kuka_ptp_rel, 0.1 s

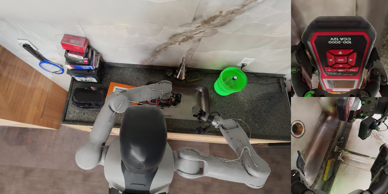R joints -60 17 28 -104 -104 30 -51, 320 -338 128, 42 84 -36, 16 32 93, 121. L joints 159 107 -148 -57 -17 -29 -57, 397 -139 61, -1 -9 -100, -99 11 0, 99. Camera 44 -19 1195, 32 2 -95, 7 -100 1

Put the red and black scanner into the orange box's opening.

L: PTP_REL {A1 0.74, A2 0.15, A3 0.54, A4 0.36, A5 0.49, A6 -0.02, A7 0.40}
L: GRIP(58.1)
